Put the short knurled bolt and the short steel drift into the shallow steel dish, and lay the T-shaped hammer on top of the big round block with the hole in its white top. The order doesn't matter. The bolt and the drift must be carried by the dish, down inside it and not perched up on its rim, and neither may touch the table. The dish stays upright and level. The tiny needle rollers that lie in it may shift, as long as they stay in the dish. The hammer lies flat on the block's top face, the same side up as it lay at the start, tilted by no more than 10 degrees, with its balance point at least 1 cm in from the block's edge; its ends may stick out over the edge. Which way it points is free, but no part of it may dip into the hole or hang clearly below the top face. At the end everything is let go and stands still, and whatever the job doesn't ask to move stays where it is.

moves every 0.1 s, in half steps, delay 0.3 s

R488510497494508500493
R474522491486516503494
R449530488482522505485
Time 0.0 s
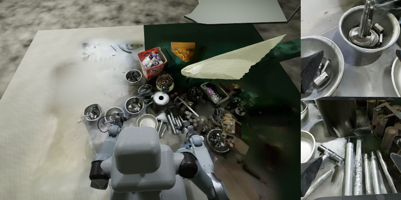C560 R561830378471558576594503533102e592761234 L430831400509560579599499489102e411784250

R443534489480526507488
R437536487478528509482e438544509
R441536489478528509488e441542517
R439538489478526511482
R439540487479528513487
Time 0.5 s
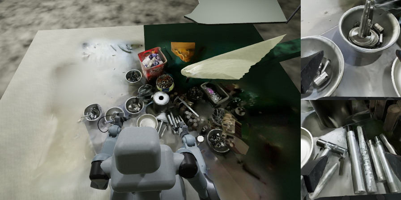C560 R554838374484569570599509513085e581769234 L430831400509560579599499489102e411784250

R443544489479528515483e455530528
R443548487481526515489e463526532
R449552488481526515493
R449552486481524517500
R470532493488516511500e485512519
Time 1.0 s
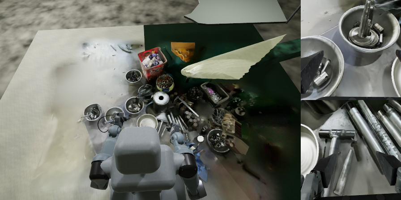C560 R540849370493581558597520484061e566778238 L430831400509560579599499489102e411784250

R482528495492514508500e507506520
R482532495490514508500
R478532493490512508500
R484524497494510506500e513504517
R492522496494510506500e533500518
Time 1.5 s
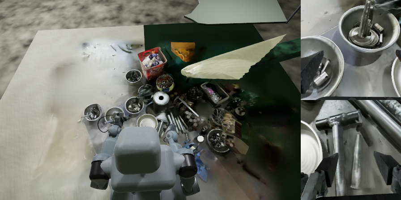C560 R531859368493587549589527465057e558782243 L430831400509560579599499489102e411784250

R494522496494504504500
R492516498496504504500
R496514500
R498514500e545494520
R498516500e559492525
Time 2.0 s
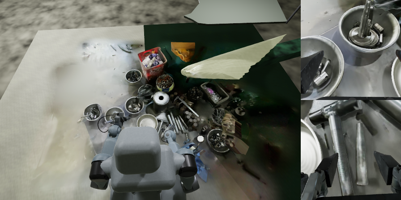C560 R528865367491589545584530456057e559783247 L430831400509560579599499489102e411784250

R500516498
R494510496
R498504498e525496513
Re525496513
hold
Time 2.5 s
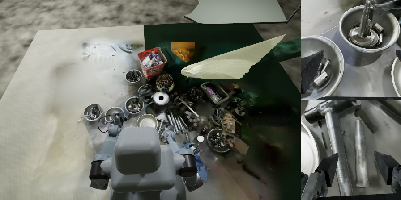C560 R527869367491589544584531455057e565782250 L430831400509560579599499489102e411784250

hold
hold
hold
hold
R496518496500500500487
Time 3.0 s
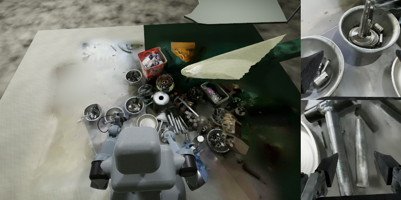C560 R527869367491589544584531455057e568782251 L430831400509560579599499489102e411784250

R492536490500498500487
R492550490498498500487e515498517
R494552494498498500494e517500523
R500530498500498500460
R500512496500498500460
R500502500500500500471
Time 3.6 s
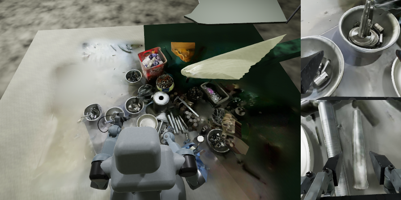C560 R526876365490589544584531455042e569782253 L430831400509560579599499489102e411784250

R500502500500500500479
R500502498500500500479
R500502498500500500479
R500484498
R500466498
R500432502
R500408508
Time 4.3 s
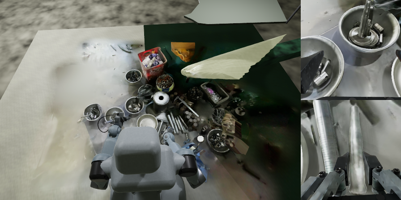C560 R526878365490589544584531456022e570782254 L430831400509560579599499489102e411784250

R499436512
R496472510e512496503
R500494502e512496505
R498494504
R496494506
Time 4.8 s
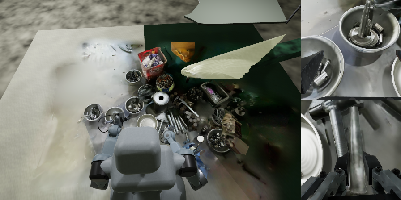C560 R526866365490590544584531456021e572780252 L430831400509560579599499489102e411784250

R496494506
R496494506
R496494506
R498494506
R498494504
R498496504
R498496504
R498496502
R498496502
R498496504
R498496502
R498496502
R498496502
R498498502
R498498502
R500498502
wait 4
R478482511498490496490
R457466520496482492490
R436462535498478490490
R430474535498476490490e500510584
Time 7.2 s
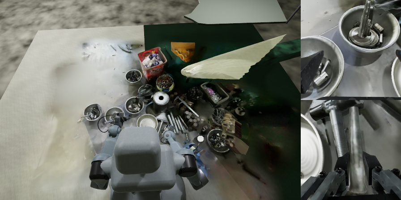C560 R526865365491590543585530457021e573780254 L430831400509560579599499489102e411784250

R432482533498476490490e508504592
R438494535499476488490
R434504535497476488490
R433512529497476488490e480500589
R437518533499476486490e486492595
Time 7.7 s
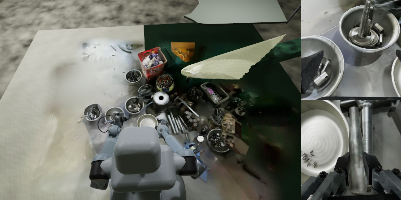C560 R511859372491592538594521473021e571783270 L430831400509560579599499489102e411784250

R443526533499476484490
R443526529499478486490
R447532525499478488490e474486577
R457536522500480490490e484480579
R471532523502484490490
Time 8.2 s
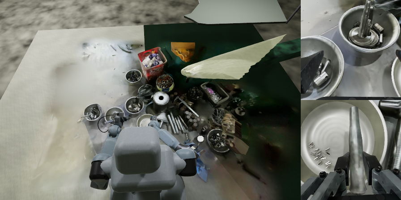C560 R495863379493593535599509494021e565783290 L430831400509560579599499489102e411784250

R479528517500488492490
R480528509500490494490e488484547
R488524509500494494490e496480548
R494518510502494494490
R496512508
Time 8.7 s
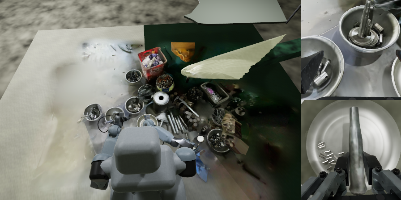C560 R484870383494594534600503508021e559780303 L430831400509560579599499489102e411784250

R496512502e501484530
R498514504e504482534
R502512510
R502514506
R498512502
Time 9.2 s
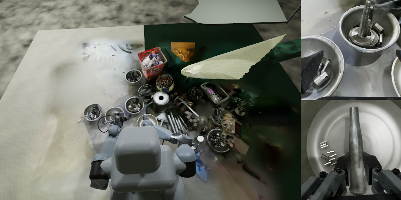C560 R482875384495594534599502511021e558777311 L430831400509560579599499489102e411784250

R500506502e501490518
Re503488518
R504500504
R502500502
hold
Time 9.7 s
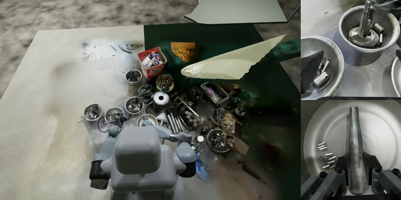C560 R482877385495594534599501511021e558775314 L430831400509560579599499489102e411784250

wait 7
R500500500500500500514
R500498500500500500514
R500498500500500500512
Re505488518
R510472496e525482519
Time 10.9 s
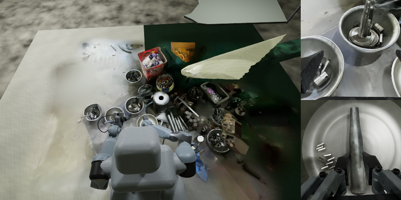C560 R482877385496594534599500511026e559774315 L430831400509560579599499489102e411784250

R524442497
R547426488494498498500
R569424479490498500500
R575442484492500500508
R567464483492500500508e568462505
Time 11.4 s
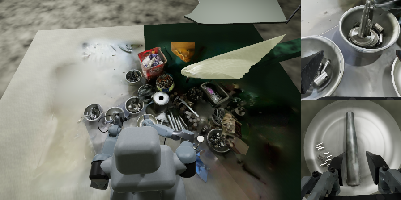C560 R486870384497594533599500511033e564771318 L430831400509560579599499489102e411784250

R561474479490498500506e562456509
R548482490
R545488488496498498505
R557490477492500498500
R573490479490500498500e558452501
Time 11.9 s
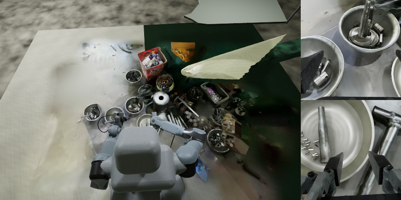C560 R503859380497597525599500511041e582763317 L430831400509560579599499489102e411784250

R549492488494500500500e543454512
R552494490496498498500
R559496477492498498500
R575496476490500498500
R547498486494500500500e532460502
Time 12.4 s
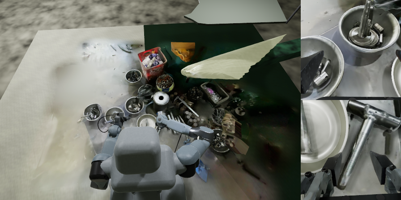C560 R516856376498598519599500511045e593754317 L430831400509560579599499489102e411784250

R549498488494500498508e530456507
R561500481492498498508
R577502480490500498506
R551502484494500498500
R551504486494502498500e522462501
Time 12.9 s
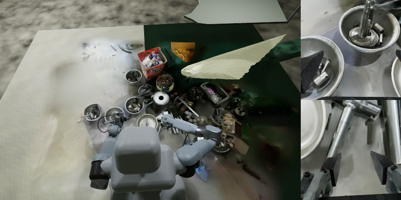C560 R530855371498599513599501512049e601745316 L430831400509560579599499489102e411784250

R561506477492500498500e526454501
R581506480492500496500
R555506485492500498500
R553508485492500498500
R561510481492500498500e516466497
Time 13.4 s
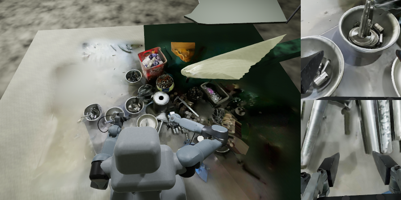C560 R545856367499600506599501512053e608736313 L430831400509560579599499489102e411784250

R581514476492502496500e520460497
R557510485494500496500
R555512483492500498500
R559516481492500500500
R583520478492502496500
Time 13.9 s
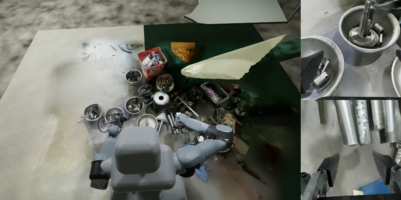C560 R560858363500600500599500512053e613729312 L430831400509560579599499489102e411784250

R555512483494500496500e501464520
R553516485492500496500e497472522
R553520485492500498500
R563522483492500496500
R537512488e495482518
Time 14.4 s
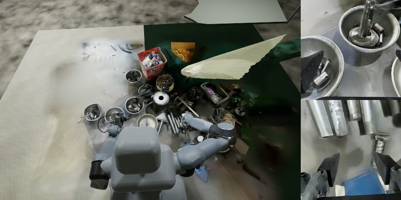C560 R573861359500600493599501512053e614723313 L430831400509560579599499489102e411784250

R528514493
R522518493496500500500
R527520487e487494521
R523518489496500498500e485488527
R522512491
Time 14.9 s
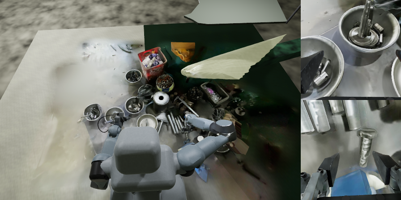C560 R582865357501599489599500513053e613720317 L430831400509560579599499489102e411784250

R516512495
R510514494
R508516492e481494527
R508516492e478490533
R514510495
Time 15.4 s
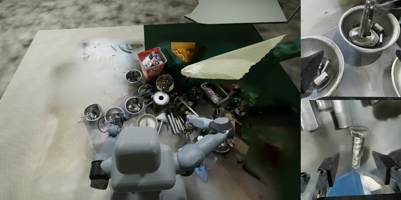C560 R586868356502599488599500513053e610719321 L430831400509560579599499489102e411784250

R510506496
R504504496
R502502496
R502502494
R502502494
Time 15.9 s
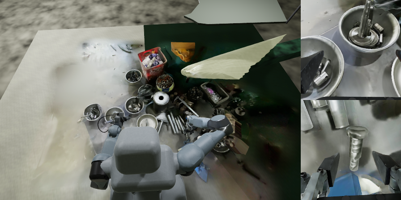C560 R587871356502599487599500513053e608718325 L430831400509560579599499489102e411784250

R502502494
R502502494
R502502494
R502502494
R502502494
R500502496
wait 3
R502514500498508500500
R504526500498516500500
R504536504500514498494
R504540504500510498494e471524525
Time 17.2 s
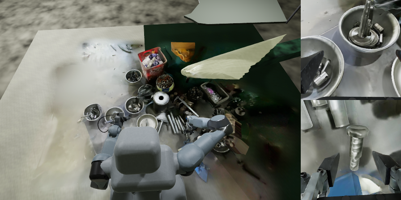C560 R587872355501599487599500511053e607718325 L430831400509560579599499489102e411784250

R500526502500506500460e479512521
R508508502500500498460
R506500502500500500462
R500500502500500500480
R500500502500500500480
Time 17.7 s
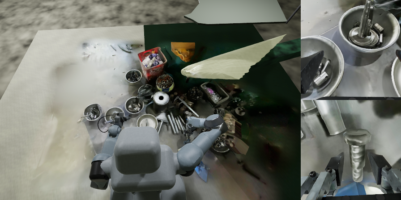C560 R587879355500599486600500502030e603723328 L430831400509560579599499489102e411784250

R500500502500500500480
R500482502
R500464502
R498434504
R496414506
R492442508e518452491
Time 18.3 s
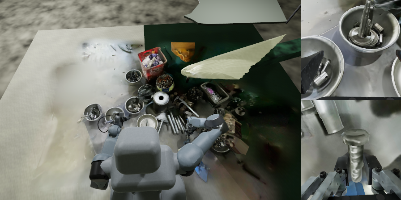C560 R588877355500599485600500502021e604721328 L430831400509560579599499489102e411784250

R490478508e500476506
R496496502
hold
R498498504
R498498504
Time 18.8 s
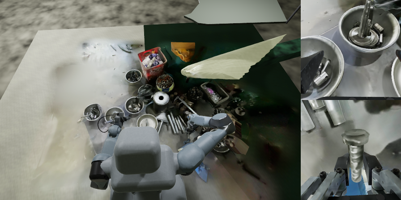C560 R588865355500599485600500502021e608712325 L430831400509560579599499489102e411784250

R498498504
R496498504
R496498504
R498498504
R498498504
R498498504
R498498504
R498498504
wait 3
R473490511500504500490
R445482521500506500490
R451486520
R453486518502504502490
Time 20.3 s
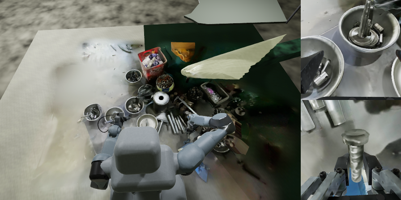C560 R587865355501599485600500501021e608712326 L430831400509560579599499489102e411784250

R449486518500508498490e473486531
R427480527500508500490e466484540
R453484520
R459490516502504500490
R443488519500508500490
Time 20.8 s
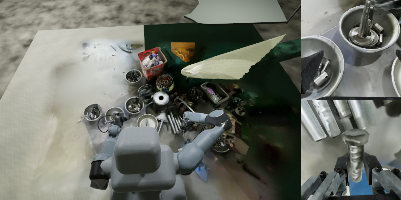C560 R573861360499599485600500495021e604711331 L430831400509560579599499489102e411784250

R425484526500506502490
R451488522
R453490520502506500490
R443490521500508500490
R425488528500506502490
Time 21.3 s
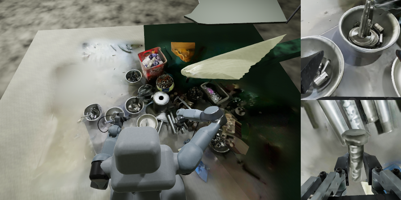C560 R560858364499599485599500490021e598710336 L430831400509560579599499489102e411784250

R453492520e490520504
R455496518502506500490e496530498
R443498519500510500490
R425494524500508502490
R449494520e488532501
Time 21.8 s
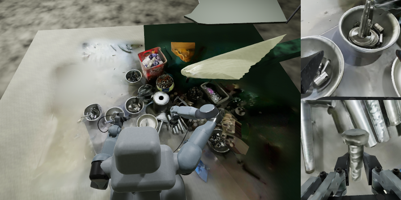C560 R546855370498599486599499485021e592712341 L430831400509560579599499489102e411784250

R455500518500506500490e494546494
R441504519500510500490
R423502526500510502490
R449500518500506502490e482544497
R457506520500506500490e486556491
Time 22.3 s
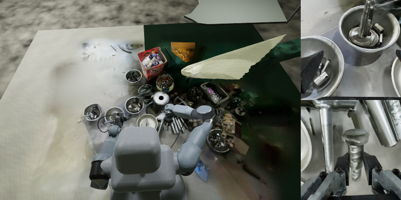C560 R533854375498599486598499478021e588720342 L430831400509560579599499489102e411784250

R443512519500510502490
R423512524500510502490
R451508516500506500490e470548495
R459518518500506500490e471560487
R447530517498510502490
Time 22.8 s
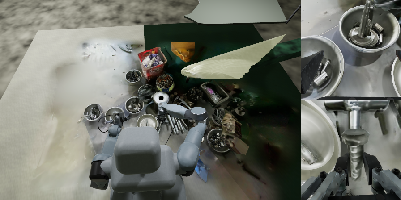C560 R519855379496599487596500473021e581729344 L430831400509560579599499489102e411784250

R433532519500510502490
R459520516500506500490e461548488
R471532513500506500490e463560478
R464546510498510502490
R460546506498510502490
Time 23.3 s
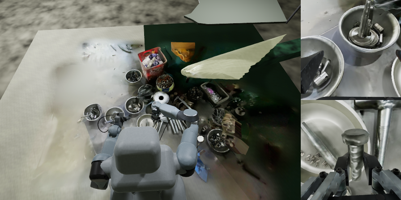C560 R503860385496599487594500467021e567741344 L430831400509560579599499489102e411784250

R480540507500508500490
R496536506e469538479
R498532502e475538477
R490528496498506502490
R492520498
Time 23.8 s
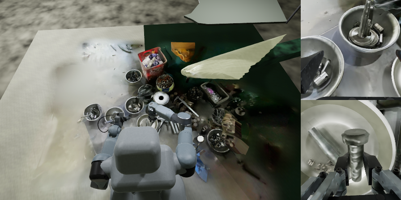C560 R496868387494599488592500462021e557749342 L430831400509560579599499489102e411784250

R500516500
R500516500
R500516498
R502518498
R502516498
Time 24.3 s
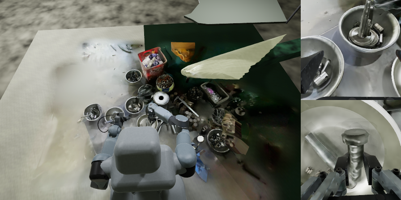C560 R495875388494599488592500460021e552755339 L430831400509560579599499489102e411784250

R502510496e492512492
R502504496e496510492
R498502496
hold
hold
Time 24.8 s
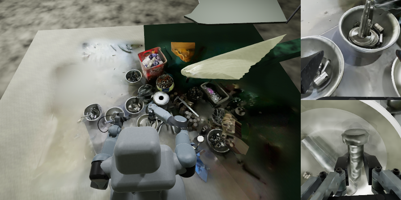C560 R495877388495599488592500460021e550756338 L430831400509560579599499489102e411784250

hold
R500500498498500500517
R500500498498500500517
R500500500500500500515
R504500500500500500505
R508472500
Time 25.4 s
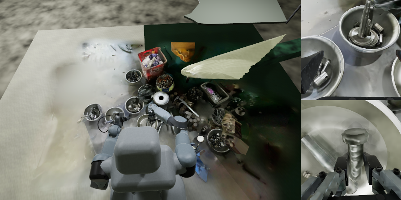C560 R495877388494599487592500460027e550757338 L430831400509560579599499489102e411784250

R516446497
R526434499514498501500
R532436494528496503500
R539450480532494504508e628494448
R541462470532494506508e617498436
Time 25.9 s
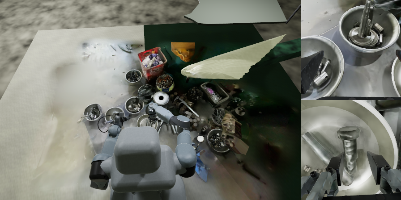C560 R498871388495599489591500460037e558755337 L430831400509560579599499489102e411784250

R545476468532496508509
R547484472532498506505
R527496473516498503500
R523506473512498503500
R527508487518500503500
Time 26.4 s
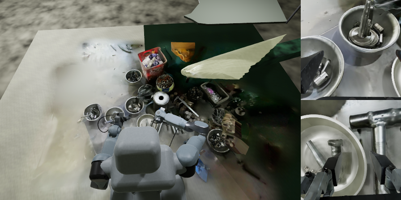C560 R511860387492598520592515463046e585752326 L430831400509560579599499489102e411784250

R535516478512502501500
R517518479510500502500
R516518489510500502500
R515520485508500502500
R514516489
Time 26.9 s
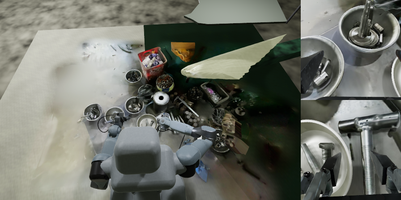C560 R517860384489593534591523466047e596751317 L430831400509560579599499489102e411784250

R508516490
R506516494502500500500
R508520494e497512488
R506520490
R504512496
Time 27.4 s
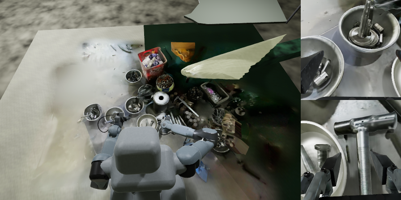C560 R519863383488591540591526467047e598752314 L430831400509560579599499489102e411784250

R502504500
hold
hold
hold
hold
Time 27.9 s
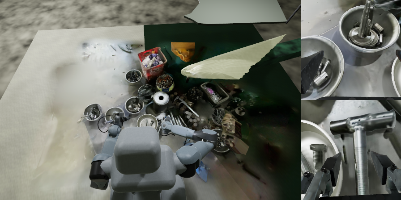C560 R520866383489591540591526467047e597753313 L430831400509560579599499489102e411784250

R502514500
R502528502
R504542500500500500496
R504552496
R506550494
R506542496
R506522498500500498460
R504510498500500498460
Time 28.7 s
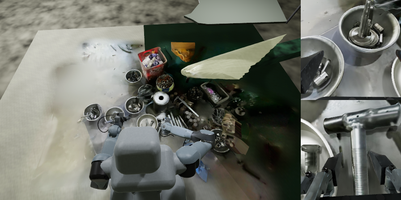C560 R520874383488591541591527468044e594756313 L430831400509560579599499489102e411784250

R502502498500500498468
R504504498500500498476
R504504498500500500476
R504504498500500500476
R514490493
